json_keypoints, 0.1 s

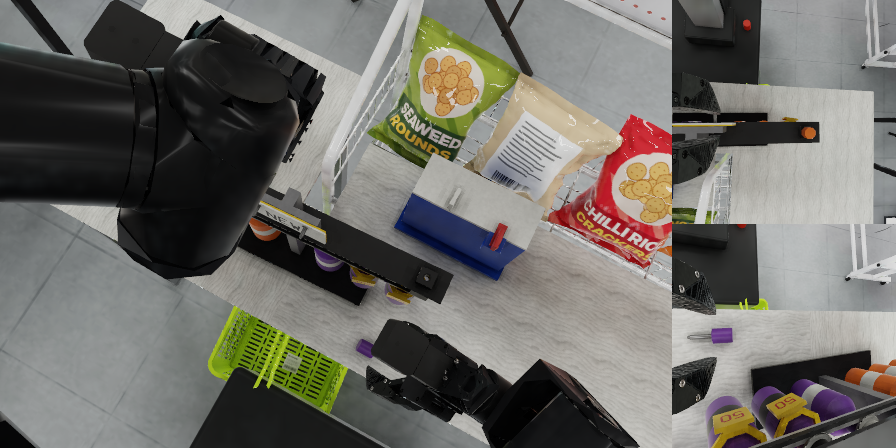R 287 -3 84, 4 50 -86, 100 -6 2, 47. L 364 231 347, 0 25 -97, 100 1 0, 24. Camera 208 27 975, 23 12 -96, 46 -89 0
{"right": {"points": [282.1, -63.5, 187.2, 253.7, -1.3, 83.1, 320.3, -5.0, 84.2]}, "left": {"points": [364.9, 201.5, 463.7, 386.4, 231.2, 347.3, 342.4, 230.9, 347.4]}}

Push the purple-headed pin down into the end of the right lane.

{"right": {"points": [289.0, -59.7, 183.9, 256.2, -3.1, 78.1, 321.6, -3.7, 77.7]}, "left": {"points": [364.7, 201.9, 463.7, 386.8, 231.3, 347.3, 341.7, 230.9, 347.3]}}
